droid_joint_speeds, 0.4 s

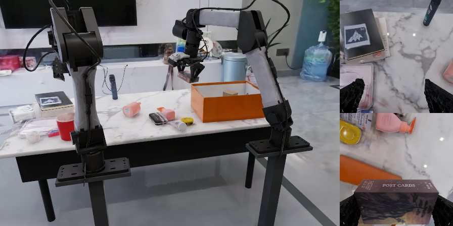R joints 31 118 120 -81 -1 -84, 370 -84 178, 15 11 -98, 89 41 19, 82. L joints 15 74 62 -34 10 10, 364 377 202, 70 0 -71, 0 -100 1, 79. Camera -694 234 456, 90 -20 -38, -22 -97 -1

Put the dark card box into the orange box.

[-0.62, -0.17, -0.85, 0.16, -0.18, -0.48, 0.56, 0.00, 0.00, 0.00, 0.00, 0.00, 0.00, 0.16]
